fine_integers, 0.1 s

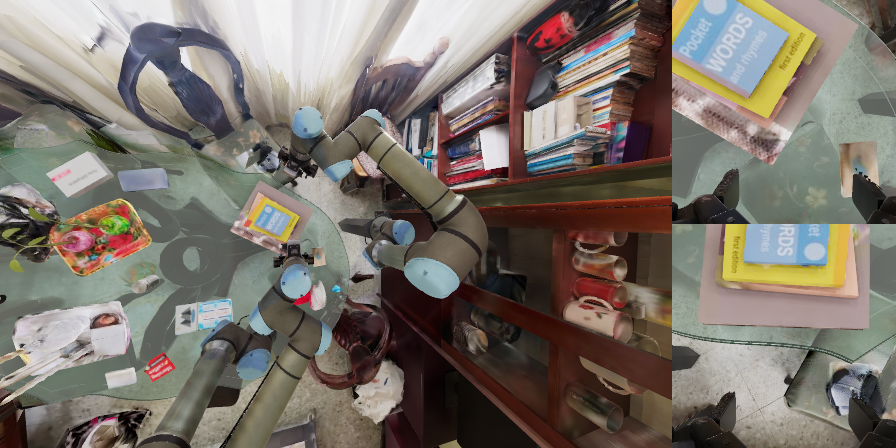R 498 -188 198, -8 15 -98, 90 43 0, 87. L 233 32 200, 2 -2 -100, -58 -81 1, 87. Camera 367 -52 996, -17 -16 -97, -59 -77 23
49793,-18787,19778,-15976,-25282,-1361,8698,23328,3217,20029,29750,-9564,387,8686

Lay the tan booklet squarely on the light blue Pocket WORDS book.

49793,-18787,19778,-15976,-25282,-1361,8757,23247,3146,19718,29758,-9547,395,8755
